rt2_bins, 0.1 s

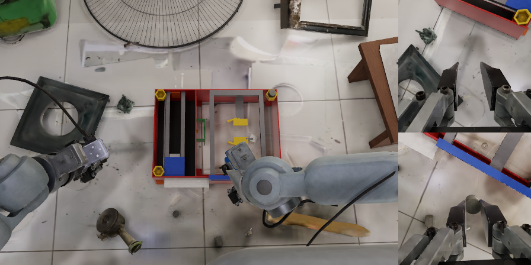R 274 -40 142, 11 8 -99, 50 -86 -1, 17. L 359 283 210, 41 -29 -87, -85 -46 -25, 24. Camera 105 62 1183, 30 -1 -96, -2 -100 0

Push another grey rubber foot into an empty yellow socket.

0 133 120 130 128 128 128 255 128 128 128 128 128 128 195
